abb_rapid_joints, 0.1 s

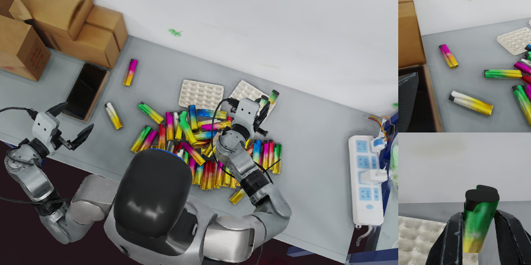R joints -37 -28 50 -2 49 12 -69, 380 -122 91, 93 -27 -24, -23 -96 19, 20. L joints 16 20 75 -38 -19 47 -83, 167 289 170, 90 -35 -25, -35 -94 4, 82. Camera -75 -104 1261, 27 9 -96, 33 -94 0
T_ROB_R: MoveAbsJ [-36.5,-27.9,50.3,-2.2,48.6,12.5,-68.9], vmax, fine, tool0;
T_ROB_R: g_MoveTo 19.7;
T_ROB_L: MoveAbsJ [16.1,20.0,74.7,-37.8,-19.3,47.0,-83.2], vmax, fine, tool0;
T_ROB_L: g_MoveTo 82.2;

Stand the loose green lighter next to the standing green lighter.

T_ROB_R: MoveAbsJ [-36.6,-27.4,50.0,1.5,47.9,9.7,-66.1], vmax, fine, tool0;
T_ROB_R: g_MoveTo 0.0;
